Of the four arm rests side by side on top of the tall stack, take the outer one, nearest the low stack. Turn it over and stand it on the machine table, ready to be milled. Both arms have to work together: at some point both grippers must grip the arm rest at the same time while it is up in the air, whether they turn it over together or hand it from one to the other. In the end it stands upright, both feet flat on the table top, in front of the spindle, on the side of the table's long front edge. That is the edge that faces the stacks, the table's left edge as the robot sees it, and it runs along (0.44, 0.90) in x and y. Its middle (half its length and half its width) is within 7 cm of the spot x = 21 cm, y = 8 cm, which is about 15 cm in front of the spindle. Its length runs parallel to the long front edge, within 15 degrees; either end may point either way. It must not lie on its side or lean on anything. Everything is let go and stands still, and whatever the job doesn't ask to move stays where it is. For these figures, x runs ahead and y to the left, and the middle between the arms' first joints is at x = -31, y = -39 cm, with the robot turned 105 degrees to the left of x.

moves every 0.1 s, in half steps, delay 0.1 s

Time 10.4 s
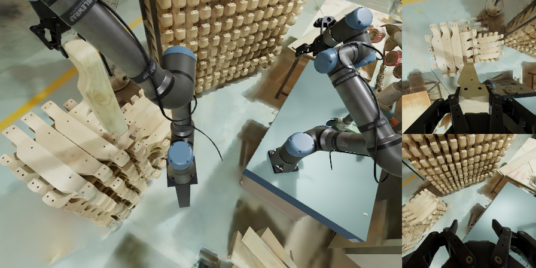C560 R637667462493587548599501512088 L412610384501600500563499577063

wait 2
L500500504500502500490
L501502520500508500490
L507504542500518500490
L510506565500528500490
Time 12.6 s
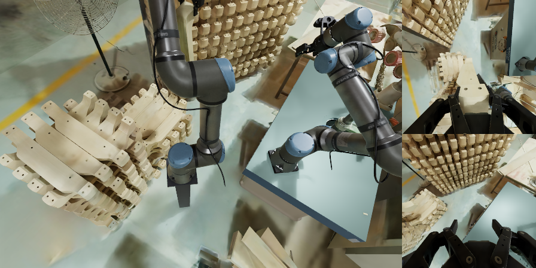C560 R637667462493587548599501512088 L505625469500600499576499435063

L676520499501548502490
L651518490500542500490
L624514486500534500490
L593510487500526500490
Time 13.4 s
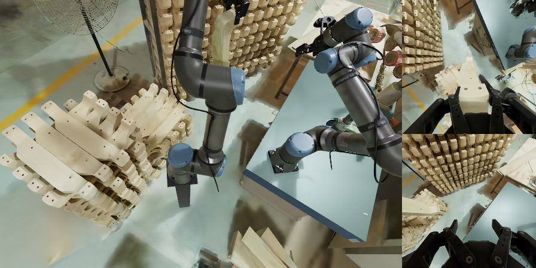C560 R637667462493587548599501512088 L541630467500600499550500413063

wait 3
R500504500499500498500
R502516499495496491500
R504534495492492481500
R510552493487486468500
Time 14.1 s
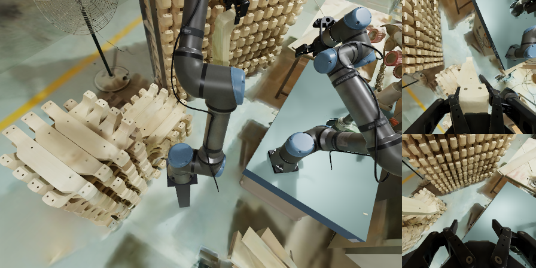C560 R637670462498589545599495515088 L541629467500600499549500413063

R513564491486482457500
R518568491483474448500
R519568492483468439500
R520560496483462430500
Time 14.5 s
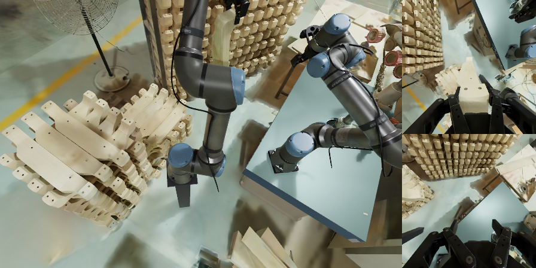C560 R640681460518591538590469530088 L541629467500600499549500413063

R520548503485454422500
R515532515487446416500
R503512528491438412500
R483494541496434407500
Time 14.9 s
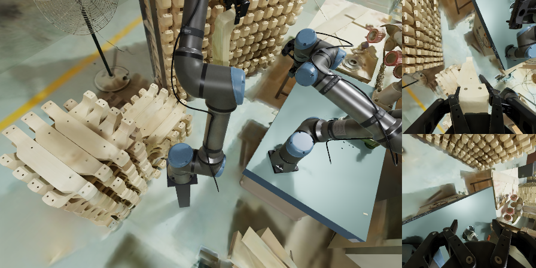C560 R643687463553572545542432560088 L541629467500600499549500413063

R457476550499426405500
R424464557503420403500
R392456556507416403500
R355456548511414406500
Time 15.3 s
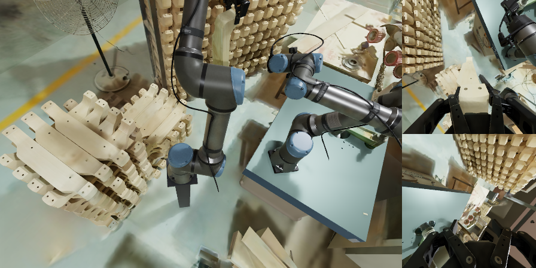C560 R631682472557540572474426562088 L541629467500600499549500413063

R325460533513412409500
R304470512515412413500
R292482489517412418500
R290498463518414424500
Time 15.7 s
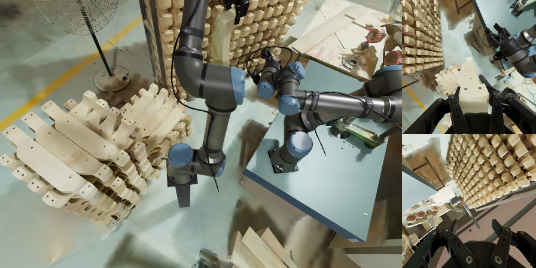C560 R597676475521508597413456522088 L541629467500600499549500413063

R298510440518420432500
R314522425517426439500
R338530417516434446500
R367534417515444456500
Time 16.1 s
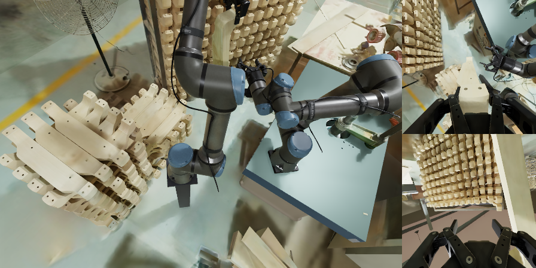C560 R562678463473497596404495473088 L541629467500600499549500413063

R398534423512454464500
R427528439509466475500
R457518462507478483500
R483508484502492492500
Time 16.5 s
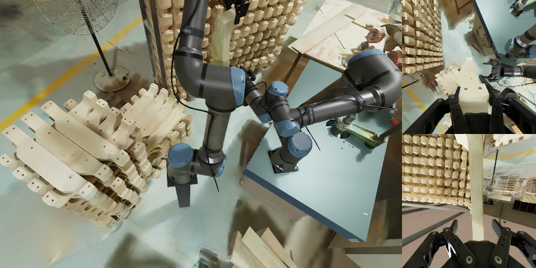C560 R547683451451498587414514452088 L541629467500600499549500413063

R496504497
hold
hold
hold
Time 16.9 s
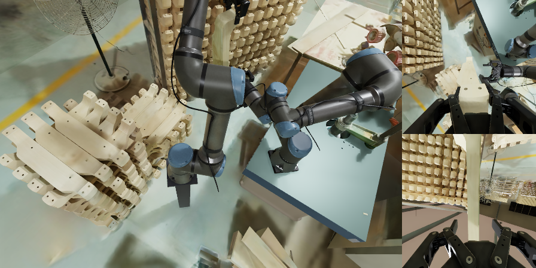C560 R547684451450499587414515451088 L541629467500600499549500413063

hold
R494498510501500502485
R488498520501500502485
R486498521500500500485
R486500521
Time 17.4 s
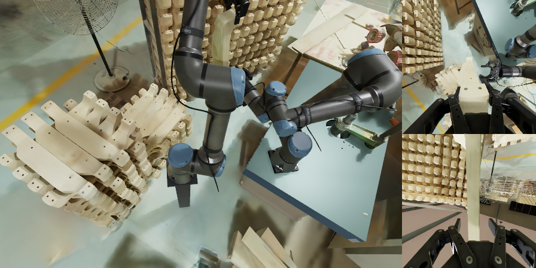C560 R545684454450498587414515451073 L541629467500600499549500413063

R485498524
R487500523
R488498520
R488500520
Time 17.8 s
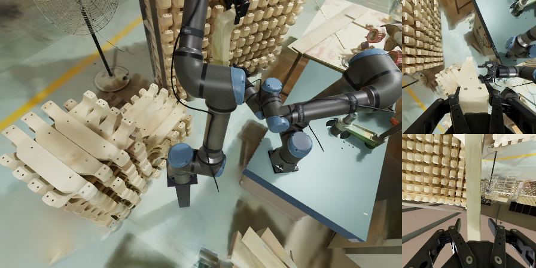C560 R543684457450499587414515451073 L541629467500600499549500413063

R487498523
R488500520
R491498516
R491500516
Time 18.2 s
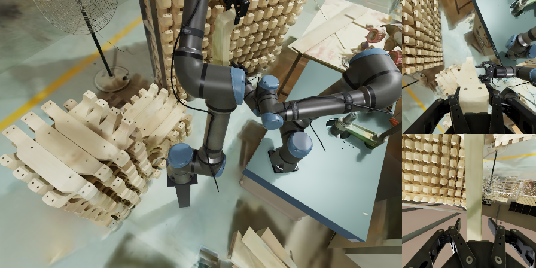C560 R541684461450499587414515451073 L541629467500600499549500413063

R491498514
R491500514
R492498511
R495500512
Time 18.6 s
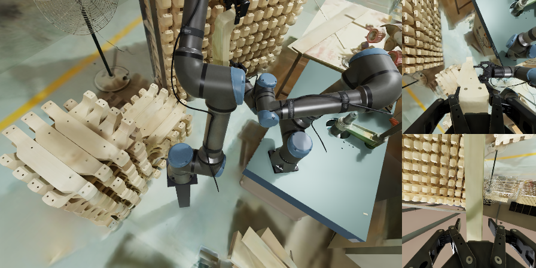C560 R539684464450499587414515451073 L541629467500600499549500413063

R496500509
R496500509
R495498507
R495498507
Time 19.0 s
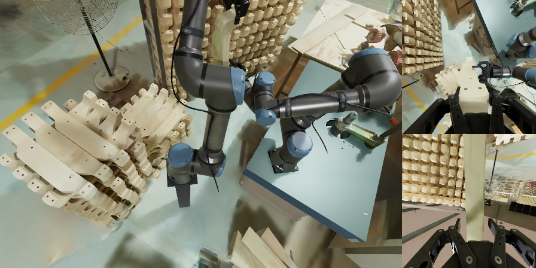C560 R539683465450499587414515451073 L541629467500600499549500413063

R497500506
R497500506
R496500505
R496498505
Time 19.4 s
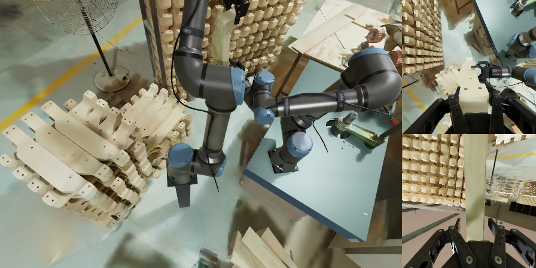C560 R538683466450499587414515451073 L541629467500600499549500413063

R497500504
R498498505
R498500505
R497500506
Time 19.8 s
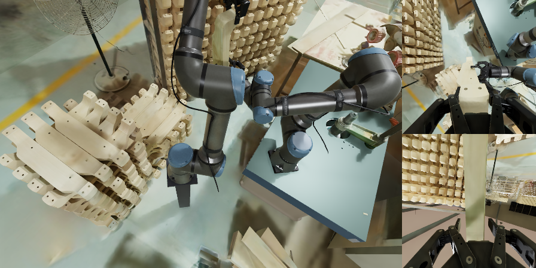C560 R537683467450499587414515451073 L541629467500600499549500413063

R496500505
R496498505
R497498504
R498500505
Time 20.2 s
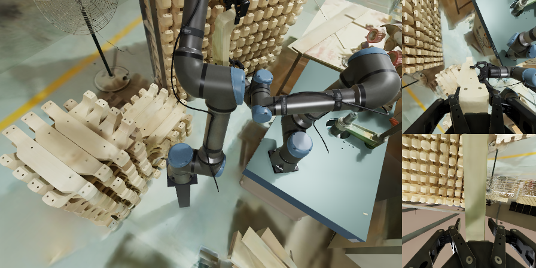C560 R537683468450499587414515451073 L541629467500600499549500413063

R497500504
hold
hold
hold
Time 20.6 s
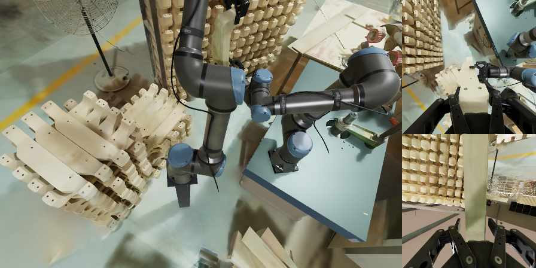C560 R537683469450499587414515451073 L541629467500600499549500413063

hold
R500500500500498500460
R500500500500498500460
R500500500500500500460
R502502499500500500460
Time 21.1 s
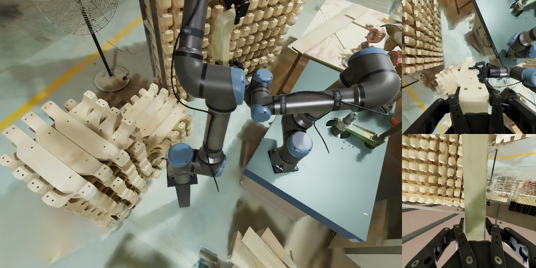C560 R536683469449499586415515450043 L542629467500600500549500413063

R503502501500500500460
R503500501500500500460
R503500501500500500460
hold
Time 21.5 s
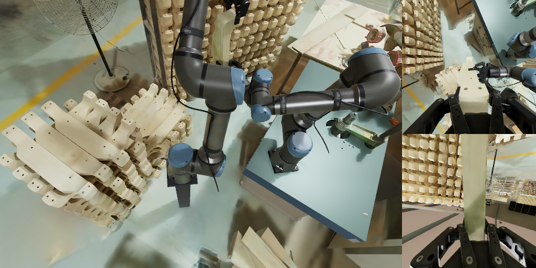C560 R536683468449499586415515450043 L542629467500600499549500413063

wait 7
L500500500500500500525
L500500500500500500525
L500500500500500500525
L500502500500500500518
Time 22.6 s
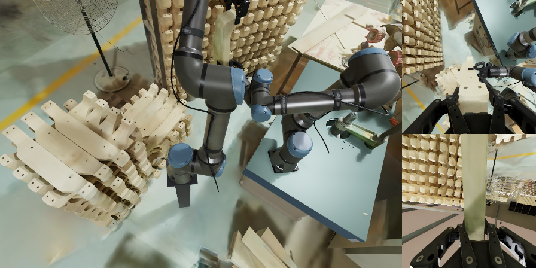C560 R537684469450499586414515450042 L542629466500600500549500413085

L500502500500500500505
hold
hold
hold
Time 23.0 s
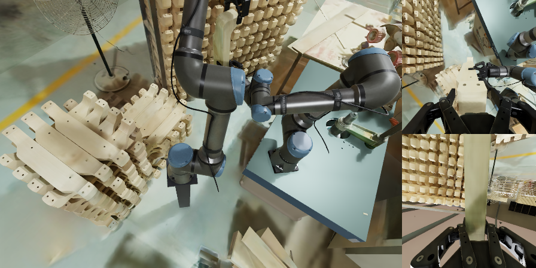C560 R537683469449499586415515450042 L541629466500600500549500413087

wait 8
L466482487
L393442453
L336408411
L355414407
L427456444
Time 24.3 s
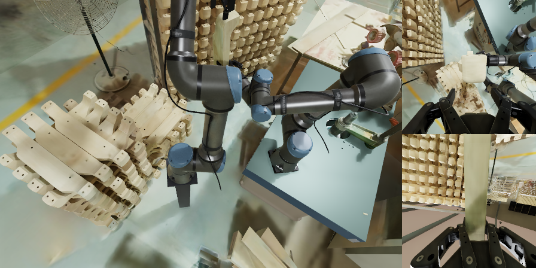C560 R537683469449499586415515450042 L519617454500600500550500413087

L482486483
hold
hold
hold
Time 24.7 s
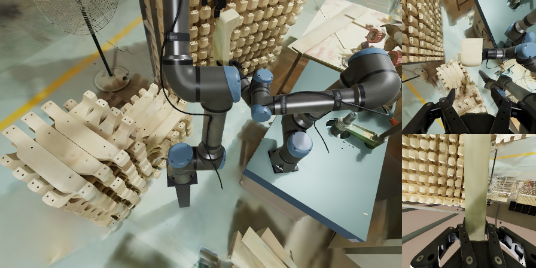C560 R537683469449499586415515450042 L516615452500600500550500413087

hold
R506502506501504502490
R519504524498510505490
R543512547494520510490
R571518573489532517490
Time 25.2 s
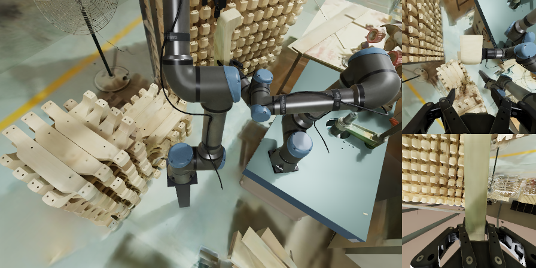C560 R540684472454498589412512455042 L517615452500600500549500413087

R597522591487542527490
R623526607488552533490
R650532610491560539490
R677538610494568544490
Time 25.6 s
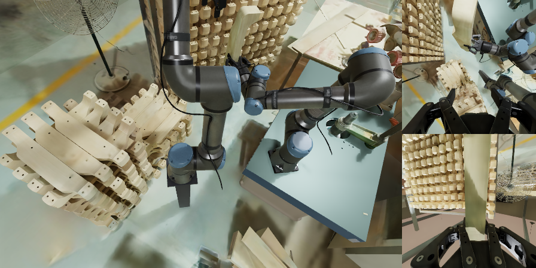C560 R560688490484498599402491484042 L517615452500600500549500413087

R703544600497574549490
R727550585503580553490
R742556563511584555490
R756564538520590555490
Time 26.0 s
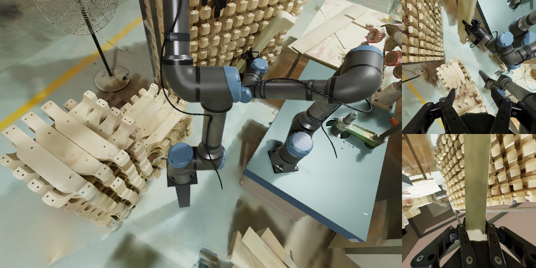C560 R600696507533500594414458530042 L517615452500600500549500413087

R760570511527592551490
R759574479534592547490
R748578451541592542490
R734582425547592534490
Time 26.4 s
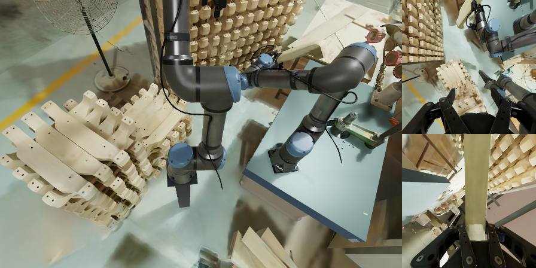C560 R647709505580502560460427556042 L517615452500600500549500413087

R717586404550594525490
R692586388551590518490
R666584377550586512490
R638580372548582504490
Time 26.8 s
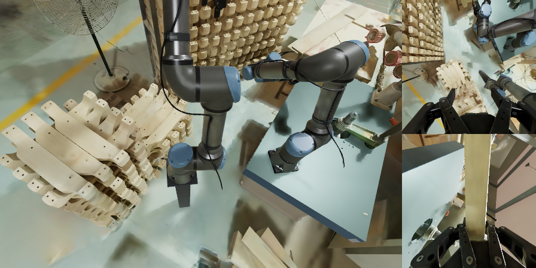C560 R684724486600504507501408539042 L517615452500600500549500413087

R614576373544576497490
R591572381539570493490
R571566392534562491490
R552556406528554489490
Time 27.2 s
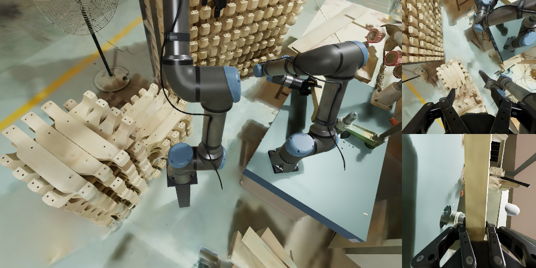C560 R702737465593506463510401510042 L517615452500600500549500413087

R537546421521542489490
R523534442513530491490
R514522463508518494490
R505508484504510498490
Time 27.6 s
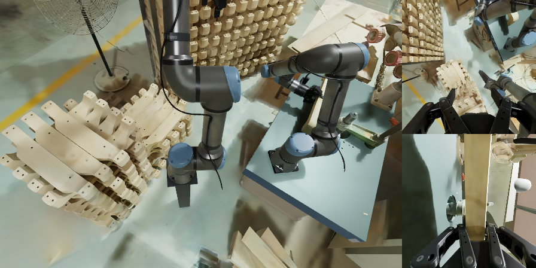C560 R707744453583506445505400497042 L517615452500600500549500413087

R503502494
hold
R502500495
hold
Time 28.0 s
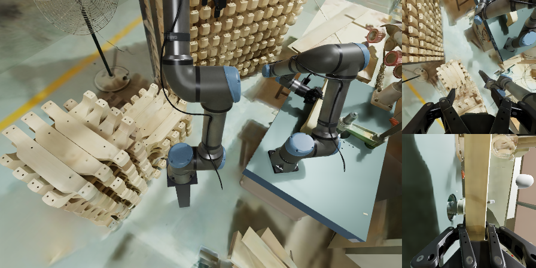C560 R707745453582507443505400495042 L517615452500600500549500413087

hold
hold
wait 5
R500510500497502499490
R499518498497504499490
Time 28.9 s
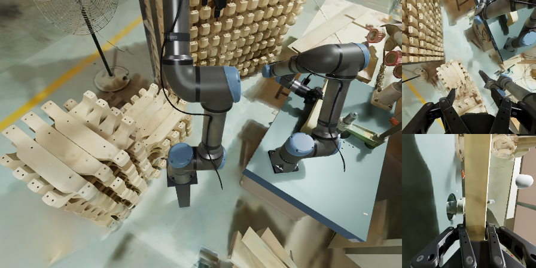C560 R707745452582506443505400497042 L517615452500600500549500413087

R499524498498506501490
R499522498498506501490
R501516502
R501514502
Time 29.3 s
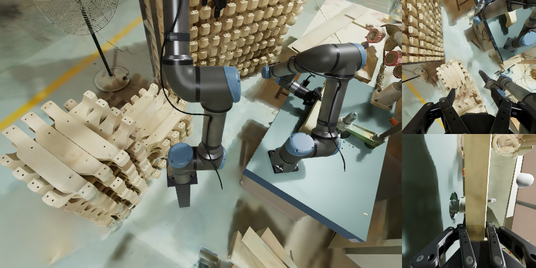C560 R707749452580505440505400498042 L517615452500600500549500413087

R501514502
R500518500
R500516500
R500512500
